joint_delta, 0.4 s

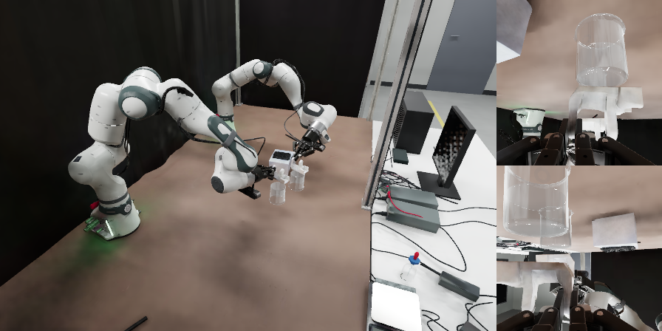R joints 8 26 21 -125 126 131 18, 538 -94 168, 36 90 -23, -93 37 2, 10. L joints 3 59 -38 -73 -31 116 -71, 609 77 154, -35 -79 -51, 92 -40 -1, 11. Camera 838 -1166 854, -31 80 -52, 93 37 0

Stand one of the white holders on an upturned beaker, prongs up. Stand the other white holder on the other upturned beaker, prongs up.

R504521495507519507472490 L491524503524501500505489
